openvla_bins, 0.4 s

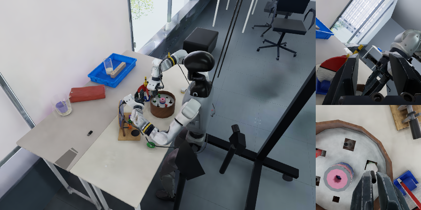R -21 -62 1262, -10 87 48, -94 -24 25, 6. L -107 -80 1147, 2 -84 53, 74 -35 -58, 35. Camera 966, 1 -71 -70

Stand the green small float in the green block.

125 105 103 129 112 141 0 128 128 128 128 128 128 112
